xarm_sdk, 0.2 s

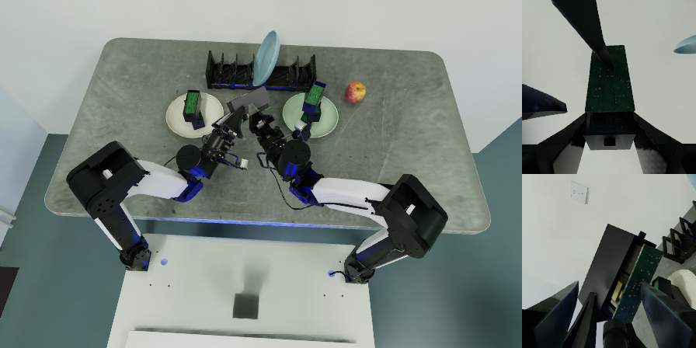R 328 0 269, 86 51 8, 24 -26 -94, 60. L 340 44 263, 84 -46 30, 50 40 -77, 40. Camera -187 -29 920, 47 1 -89, 5 -100 2
right.set_servo_cartesian([328.3, 0.1, 268.6, -85.4, -20.2, -60.7])
right.set_gripper_position(578)
left.set_servo_cartesian([339.8, 44.2, 263.3, -68.4, 34.5, -106.1])
left.set_gripper_position(388)

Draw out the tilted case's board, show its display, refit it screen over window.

right.set_servo_cartesian([328.3, 0.2, 268.6, -85.4, -20.2, -60.6])
right.set_gripper_position(575)
left.set_servo_cartesian([340.8, 44.2, 260.7, -70.9, 25.4, -110.4])
left.set_gripper_position(0)
